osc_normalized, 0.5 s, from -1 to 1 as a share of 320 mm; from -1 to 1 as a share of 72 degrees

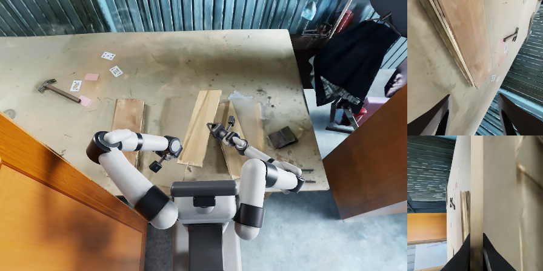R 487 -37 124, 71 64 -30, -10 -32 -94, 10. L 325 229 217, 46 68 -58, 21 55 81, 49. Camera -184 -4 1292, 46 0 -89, -3 -100 -2

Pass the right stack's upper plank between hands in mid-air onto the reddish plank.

[0.021, 0.356, 0.028, -0.032, 0.016, -0.019, 1.00, -0.098, 0.189, 0.011, 0.126, -0.076, -0.051, -0.11]
